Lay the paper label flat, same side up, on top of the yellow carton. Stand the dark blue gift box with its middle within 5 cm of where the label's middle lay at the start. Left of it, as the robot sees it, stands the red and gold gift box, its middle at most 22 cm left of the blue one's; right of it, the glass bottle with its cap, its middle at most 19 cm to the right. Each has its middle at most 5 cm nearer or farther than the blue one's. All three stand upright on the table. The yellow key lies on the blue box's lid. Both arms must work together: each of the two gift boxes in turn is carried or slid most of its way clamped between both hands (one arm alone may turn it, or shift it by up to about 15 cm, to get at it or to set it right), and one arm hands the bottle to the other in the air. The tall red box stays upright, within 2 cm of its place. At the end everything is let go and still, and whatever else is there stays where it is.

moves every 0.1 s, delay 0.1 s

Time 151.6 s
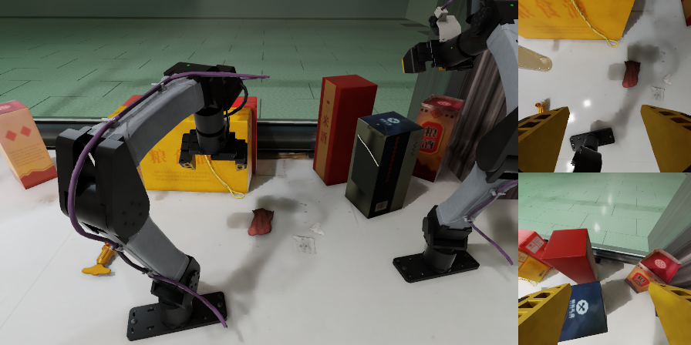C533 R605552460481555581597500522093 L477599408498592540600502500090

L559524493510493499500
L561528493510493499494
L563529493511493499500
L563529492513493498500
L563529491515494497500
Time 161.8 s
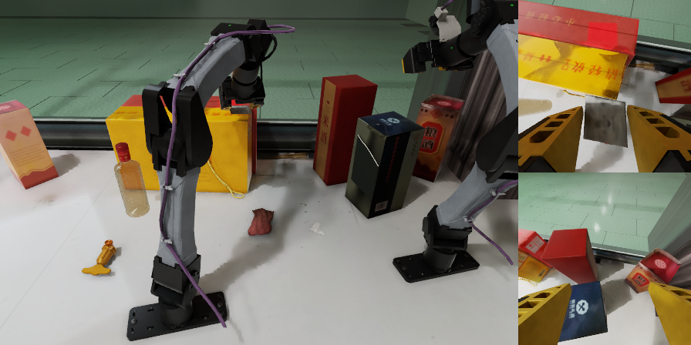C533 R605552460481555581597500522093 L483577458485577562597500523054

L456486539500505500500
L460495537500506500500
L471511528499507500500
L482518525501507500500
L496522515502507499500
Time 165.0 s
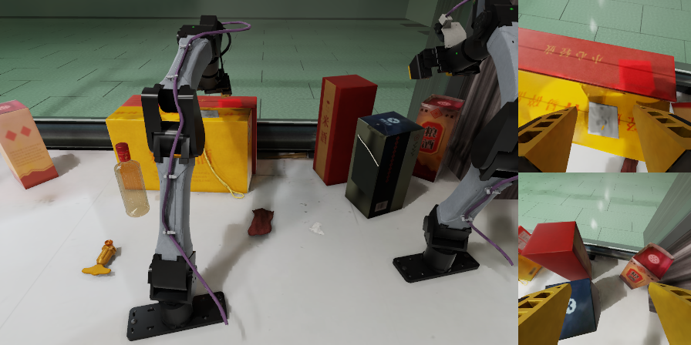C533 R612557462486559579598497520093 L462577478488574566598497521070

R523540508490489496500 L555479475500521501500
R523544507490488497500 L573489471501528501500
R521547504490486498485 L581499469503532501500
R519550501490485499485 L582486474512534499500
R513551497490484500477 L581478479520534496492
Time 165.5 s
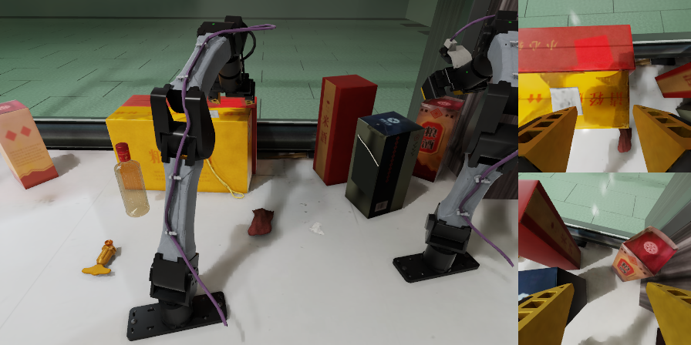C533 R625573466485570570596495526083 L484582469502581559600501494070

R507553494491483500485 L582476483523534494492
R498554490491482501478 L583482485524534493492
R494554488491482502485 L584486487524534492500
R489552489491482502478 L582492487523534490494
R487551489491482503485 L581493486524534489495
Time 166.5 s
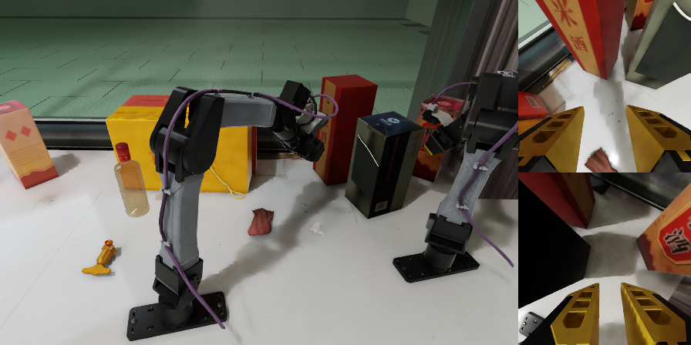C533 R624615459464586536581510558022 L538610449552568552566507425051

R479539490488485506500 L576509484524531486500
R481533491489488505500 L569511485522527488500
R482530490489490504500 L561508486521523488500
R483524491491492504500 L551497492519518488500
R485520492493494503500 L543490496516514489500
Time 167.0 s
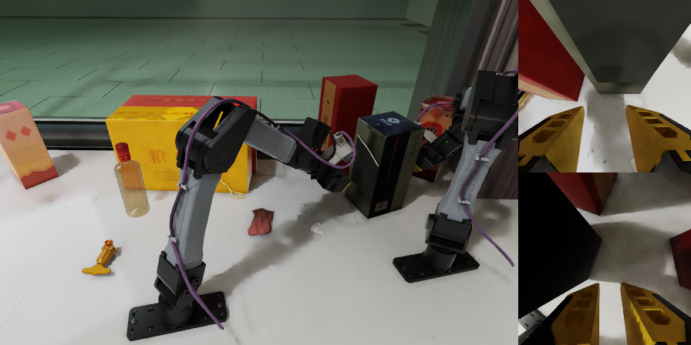C533 R618629458456587520570520568022 L559627442570557542540516410051

R489514492494496503500 L531482499513510490500
R491509491495497503500 L522476500510507491500
R493506491495498503500 L518472500509506491500
R494506490495498503500 L516473499508505491500
R493506490494499503500 L516474499507505492500
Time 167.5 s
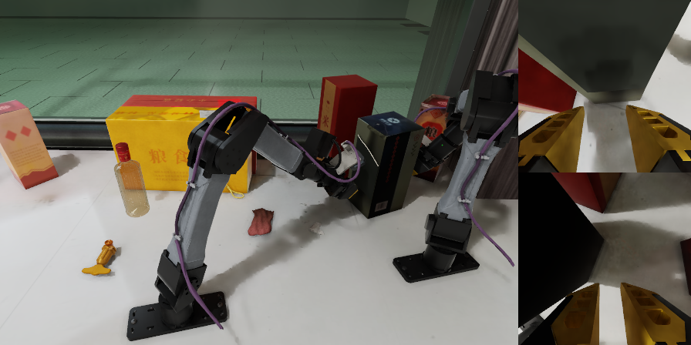C533 R616631459455587518568521570022 L565629442574553541535522409051

R493506490494499503500 L515476498506505492500
R493506490494499503500 L514477498506505493500
R493506490494499503500 L514478497506505493500
R493506489494499503500 L514478498505505493500
R494505490494499503500 L514478498505505493500
R495503491495499502500 L514478498505505493500
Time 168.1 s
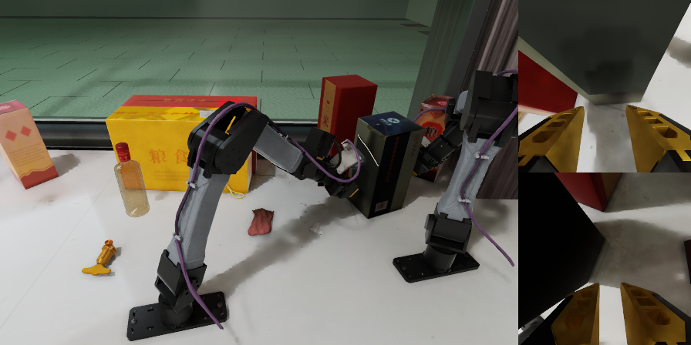C533 R616632458454587517568522570022 L565629442575551542535522409051

R496501492496499502500 L514478498505505493500
R496501492496499502500 L514478498505504493500
R496501492496499502500 L512479499505504494500
R496500492497499502500 L511481499505503495500
R496501492496499502500 L511481499505503495500
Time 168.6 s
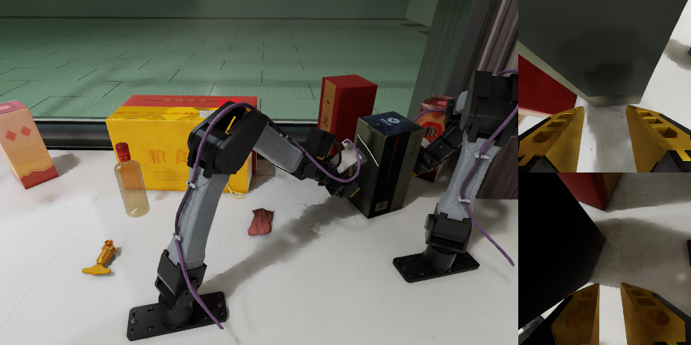C533 R616633458454587516568522570022 L566628442576550541534522409051

R496501492496499502500 L511481499505503495500
R496500492496499502500 L511481499505503495500
R496500492496499502500 L511481499505503495500
R496500492496499502500 L511481499504503495500
R496501492496499502500 L510483499504503495500
R496501492496499502500 L507485501503502496500
R496500493497499502500 L505487502503501497500
R496500493497499502500 L504488502502501497500
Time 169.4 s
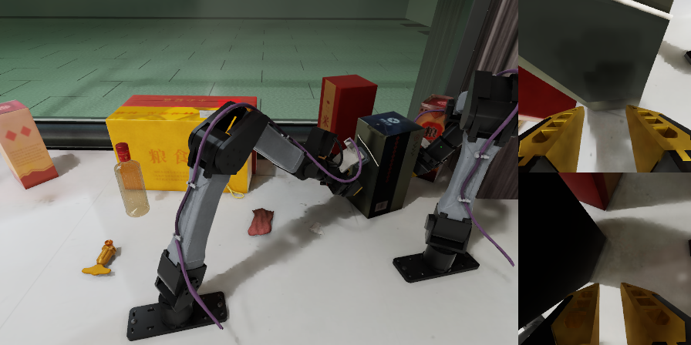C533 R616633458454587516568523570022 L567626441578548540533523409051

R496500493497500502500 L504489502502501497500
R489498496498499504500 L507494505507498500500
R482496499500499506500 L510499509513496503500
R477496501500499506500 L514500511512496503500
R477495503500500506500 L516501514509496503500
R479491501501501506500 L513497514506496501500
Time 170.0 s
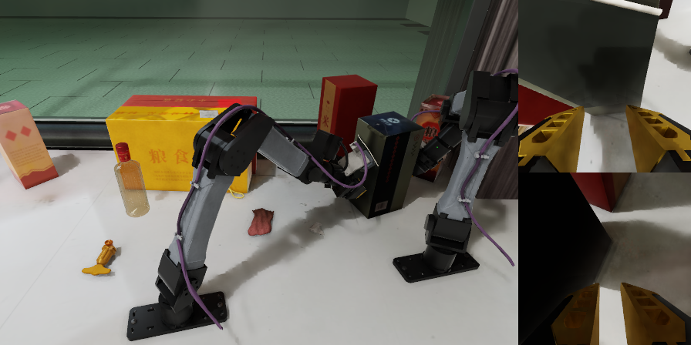C533 R612633458452587513565525572022 L571628441577547543531530410051

R481488499502502507500 L510493512505497500500
R482487495501502508500 L508493506503498499500
R480486493500502510500 L509491505503499498500
R480486493500501510500 L508491505503499498500
R477485491499501511500 L509490504504499498500
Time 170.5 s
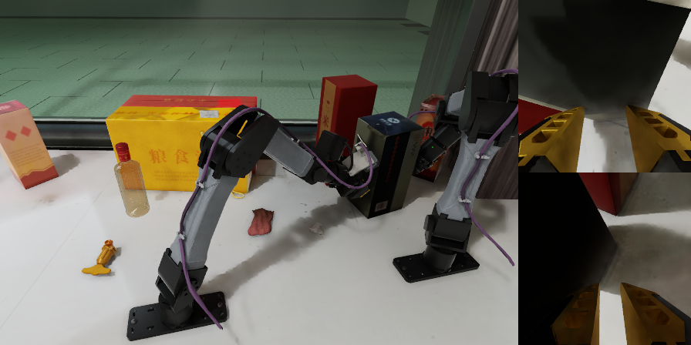C533 R609633458451587513565526572021 L573628443577546545532533411051

R475484489498500513500 L510490503504500497500
R473483488497500514500 L511489502504500497500
R471482486497500515500 L512488502504501497500
R469481484496500516500 L513487501504501496500
R467480483495500517500 L514487501504501496500
R467480483495500517500 L513486501505501496500
R467480483495500517500 L513486502505501496500
R468480483495500517500 L513486501505501496500
R468480483495500517500 L513486501504501496500
R468480483495500517500 L513486501504501496500
R468480483495500517500 L513486501505501496500
R468480483495500517500 L513486501504501496500
R468480483495500517500 L513487501504501496500
R468480483495500517500 L513486501504501496500
R468480477494499517500 L513481496505501494500
R468480471494499518500 L513476490505500493500
R469480463493498518500 L514471481505499491500
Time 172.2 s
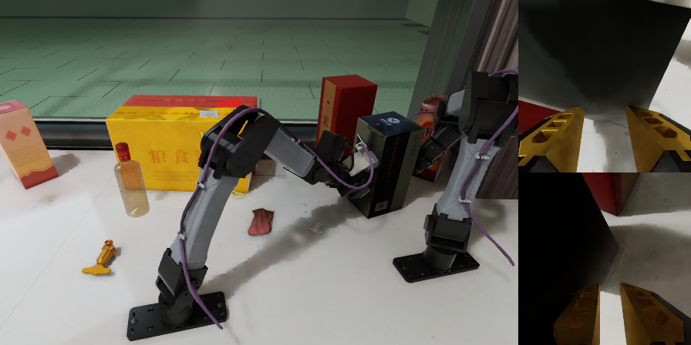C533 R608633457451586513565527571021 L574628443576546545532533411051

R469480454491498519500 L515466472505499490500
R465480443488495519500 L514467459504497489500
R462481434486492519500 L514466451503495489500
R463481441486493519500 L514465461503497488500
R459482438484490518500 L511464464502495488500
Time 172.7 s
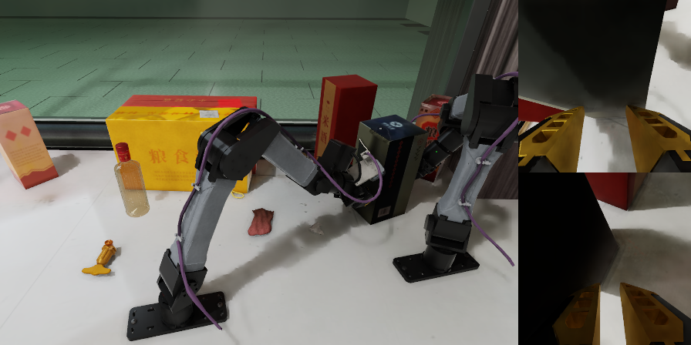C533 R608633450449585513562526574020 L573629433572548551537536414051

R455482434483486517500 L508462464502493487500
R457481439483488517500 L507461471502494487500
R455482435482487516500 L503464469502493488500
R455481432480487516500 L499466469501492489500
R457481437480490515500 L500465476502493488500
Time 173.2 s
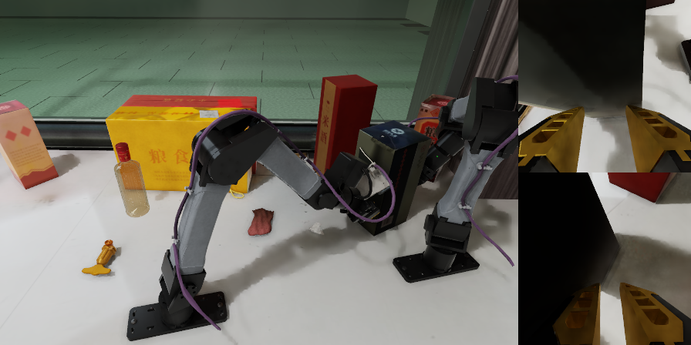C533 R604633443448585506554527580020 L572630422566550556543536417051

R456481434479490515500 L496466475501492489500
R455481433478490515500 L493467475501491489500
R459481437479492515500 L495466482502492488500
R458480434477493515500 L491466481502491488500
R456480433476493515500 L487465481502489487500
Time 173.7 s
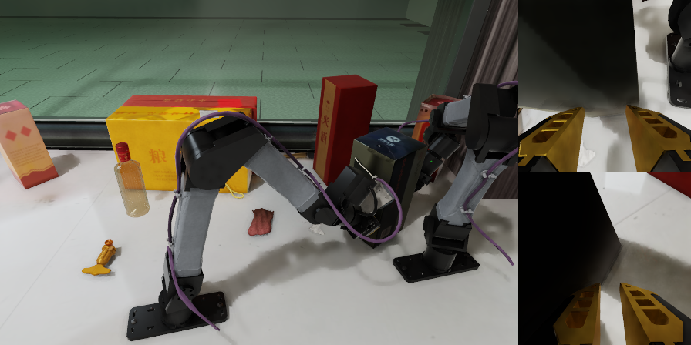C533 R597633434448586497542529586020 L568631409560553560548537420051

R460480439477495514500 L490465486503491487500
R457479437476495515500 L487466485503490487500
R456479439476496515500 L484465485503489487500
R451479439478495515500 L478466481503488487500
R449480441480495516500 L474466480503487486500
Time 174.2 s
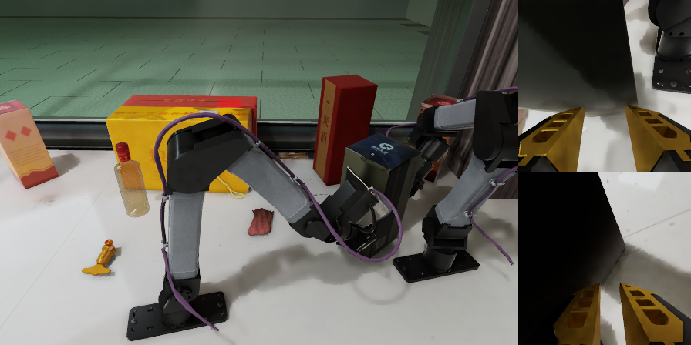C533 R587633424450585485529533590020 L561632397556553563552537423051

R450480444480497515500 L474467482504487485500
R451480447480498515500 L473467483504487485500
R452480450481499515500 L473468485504488485500
R453479451481499515500 L472468485504488484500
R454478451481500515500 L472469485504489484500
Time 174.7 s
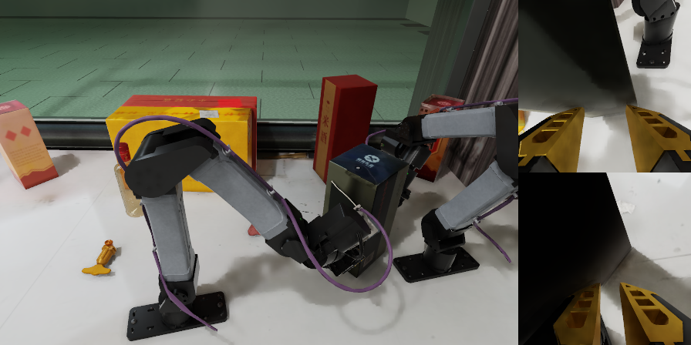C533 R574633410452583473515539591020 L549632383554553566554538425051

R455478452482500515500 L472469485505490484500
R457478454484501514500 L473470486504491484500
R461478458486502514500 L476471489504491484500
R466479466487502513500 L481471495504491485500
R469479472489503513500 L485472499504491486500
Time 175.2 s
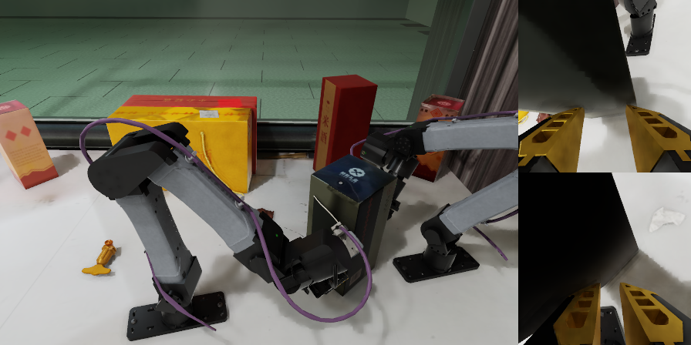C533 R563633396452581465511545589020 L539631370557550565553537424051

R471479475490503513500 L487472502504491486500
R472478478492502514500 L489472503504491486500
R473477481494501515500 L490473504504491486500
R474478486494500515500 L492473508504491487500
R474477487495500515500 L493474509504491487500
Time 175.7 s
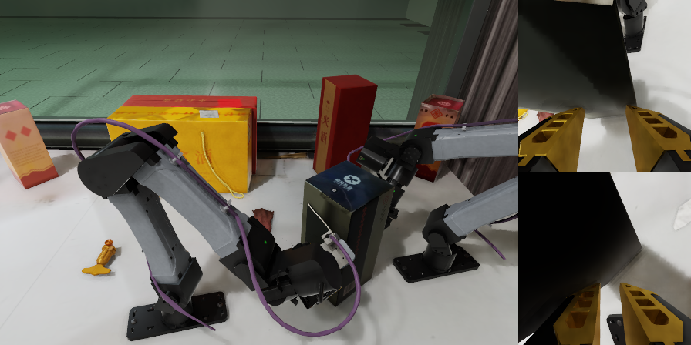C533 R560633389452580463515548586020 L535631365559550563552537423051

R474477488496500516500 L494474509504491487500
R474476488497499517500 L494474508504491487500
R473476488497499517500 L494475508503491488500
R473475490497498517500 L495475510503491488500
R474476492497498517500 L496476512504491488500
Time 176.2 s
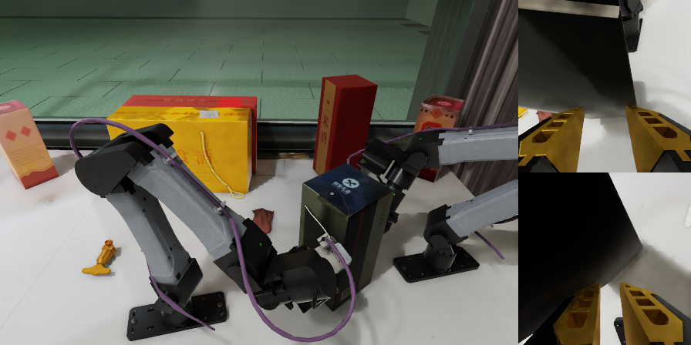C533 R559632386452580464517549585020 L533630362561549563551536422051

R475476494497498517500 L497476513504491488500
R475476495498497518500 L498476514504491488500
R475475496498497518500 L498476514504491488500
R475475496498497518500 L498476514504491488500
R475475496498496518500 L498476514504491488500
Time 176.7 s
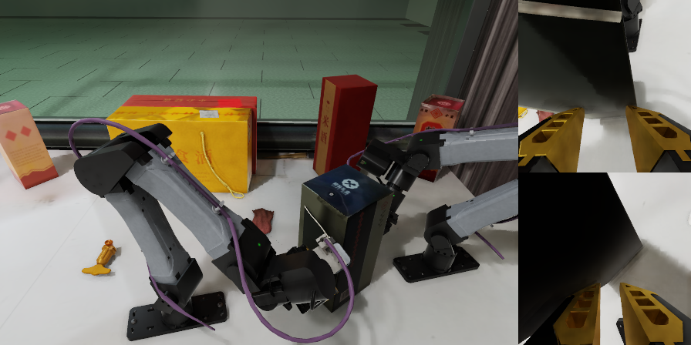C533 R559633385452580464519550585020 L533630362561549562551536422051

R475475496498496518500 L498476514504491488500
R475475496498496518500 L498476514504491488500
R481481497499498514500 L498487509502494494500
R487486498499499510500 L499498503500498499500
R492491499499500506500 L499497504
R498496500499501502500 L499497504
R502494504 L493494499500498498500
R506491508498500503500 L487491494500498498500
R511479514500502502500 L483473492499498497500
R513467517501502502500 L481455493498497495500
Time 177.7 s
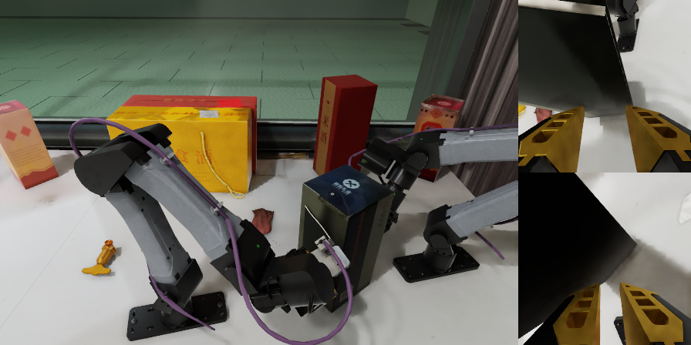C533 R561633388452581466522549584020 L532630359562550560550534420051

R516455528506508500500 L478431501494497490500
R522453537509514496500 L471422507492497489500
R531459541510519491500 L463422518490496490500
R537466542511522487500 L460427522488496493500
R541472542511523485500 L465436533487492496500
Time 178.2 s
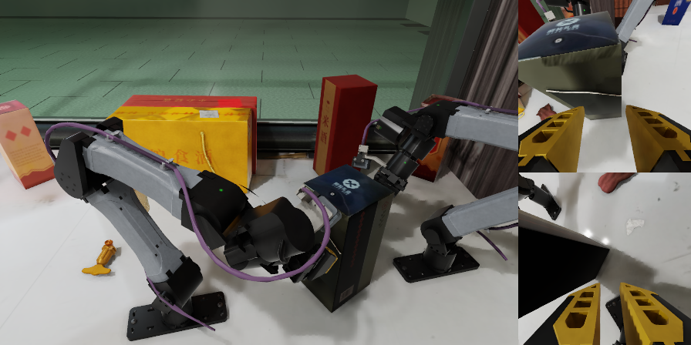C533 R567617404448584485541540582020 L528600356573545552553511416051

R542473542511524484500 L471442543486488498500
R543472545512525485500 L490454553486484500500
R544471547512526485500 L506462554486483501500
R546470550513526486500 L525478555487486501500
R546469552513527486500 L538492554488490502500
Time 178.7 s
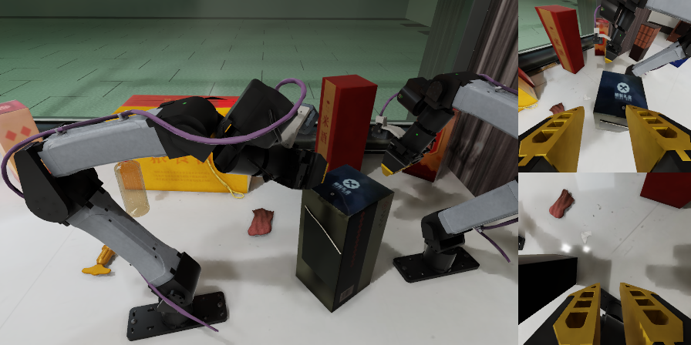C533 R582607423463592513574520564020 L524573376567546559571487430051

R548469554513527487500 L542503556489494499500
R549468554513527488500 L545500556491496494500
R551468555514529489500 L546500556493498488500
R551465556515529490500 L549502556494499486500
R551464559516529491500 L549511556495501486500
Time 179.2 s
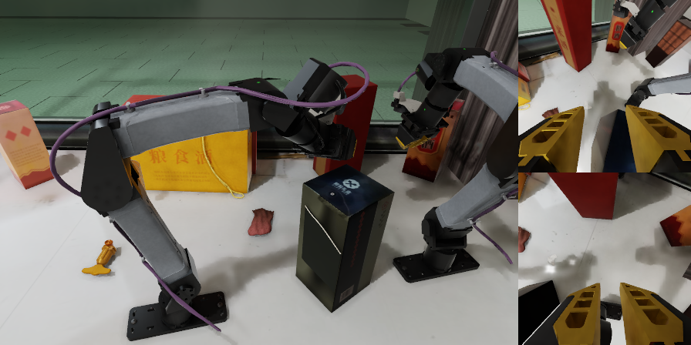C533 R600598443485594530593503537020 L541580402556558559580480444051

R553463562517530491500 L551513555497503485500
R554464562518530492500 L551517553498504484500
R555463562519530492500 L551519552500505483500
R557463562520531493500 L551522550501506482500
R558463562520531493500 L551523549502506482500
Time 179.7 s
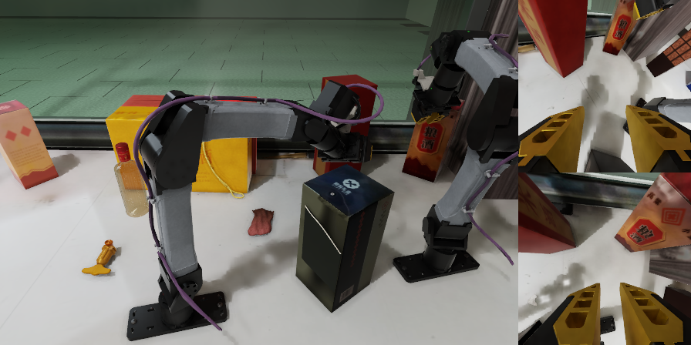C533 R618590464506590542600492503020 L559598423562557553577466446051

R559463562521531494500 L550526547504506482500
R560463562522531494500 L550527547506506482500
R561464561524531495500 L548529545507506483500
R562465560525532495500 L546529545508505483500
R561469557525530496500 L544529543509505484500
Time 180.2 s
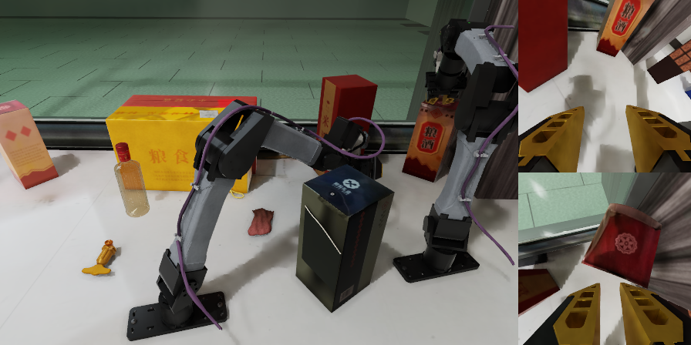C533 R637584486526583550594490468020 L577622440572550548569456442051

R560473555525528496500 L542530541510504484500
R553481547522524496500 L539525536510503486500
R548487541520520496500 L535520531509503488500
R538490532517514496500 L528507525508502491500
R532490526515511496500 L522497521507501493500
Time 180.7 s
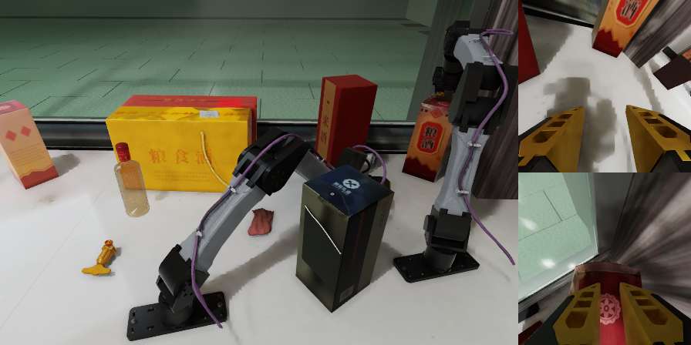C533 R653585504540575553583495444020 L593642452579539547561452437051

R524484518513508496500 L512490515505500495500
R518483513511506496500 L506489510504500496500
R515483510510505496500 L502494507503500498500
R514483508509505496500 L500497506
R514484507508505496500 L500497506
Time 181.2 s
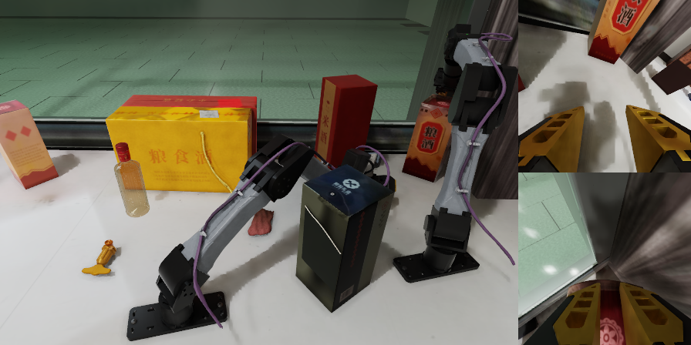C533 R657586508543572555581498441020 L597641455581534547558452435051

R513485506508505497500 L500497506
R513485506508505497500 L500498506
R513485506508505497500 L500497506
R513485506508505497500 L500497506
R513485506507505497500 L500497506
R512487505506504497500 L500497506
R509489504505503497500 L500497506
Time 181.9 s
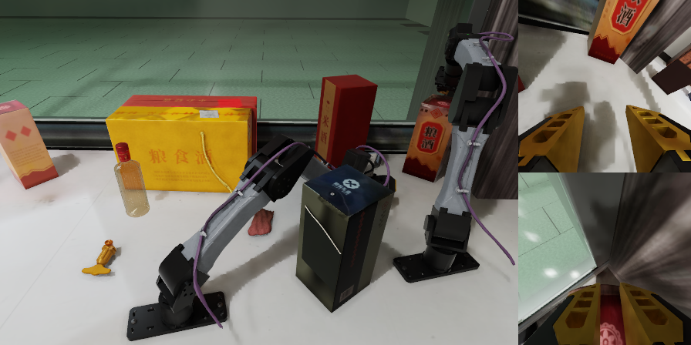C533 R658585508544570556580499439020 L597641455581534547558452434051

R506490504505502498500 L500498505
R505491504504502498500 L499499505
R505492503503502498500 L498500504
R504492502503502498500 L498500503
R504492503503502498500 L498500503
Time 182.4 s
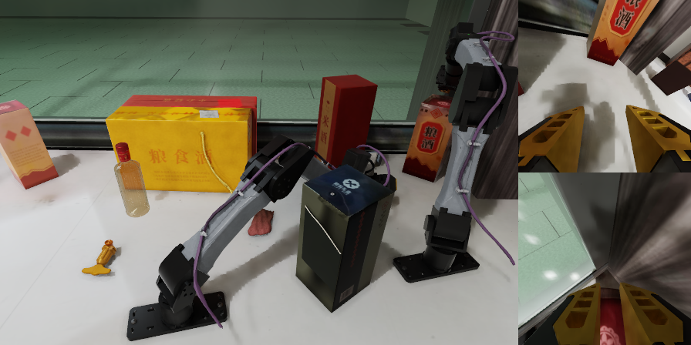C533 R659584509545569557579499438020 L598641456582532548557452434051

R504493503503501499500 L498501503
R504493503503501499500 L498501503
R503492503503501499500 L498501503
R503492503503501499500 L498501503
R503493503503501499500 L498501503
R504492503503501499500 L498501502
R504493503503501499500 L499501502
R503493503503501499500 L499500502
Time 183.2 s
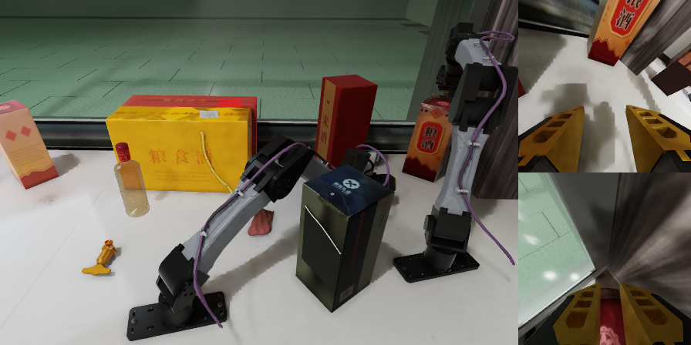C533 R659584508546568557578499438020 L598641456582532548557452434051

R503493503503501499500
R503493503503501499500
R503493503503501499500 L499500502
R506496506503501498500
R508500508503501498500
R509505509502501497500
R509509509502501497500
R506510505502501497500
R504510501
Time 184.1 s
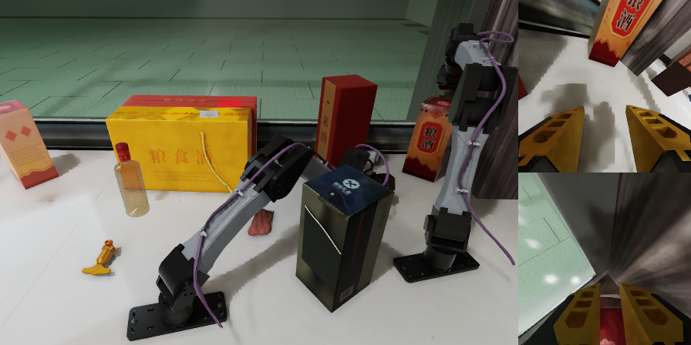C533 R661584511547566559578500437020 L597641457582532548558452434051

R501513497498500500500
R498511495497499501500
R496516493494498502500
R493521491492498503500
R491527488489497504500
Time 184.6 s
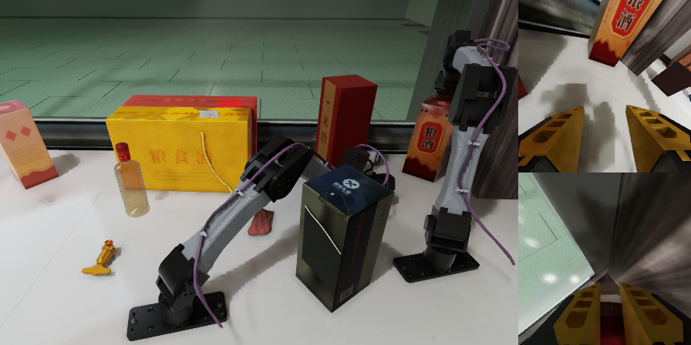C533 R661589511547567558578499437020 L597641457582532548558452434051

R489533486487497506500
R485530484488497505500
R481527483488497505500
R478526481488497505500
R477525481488498505500
R475525480488498505500
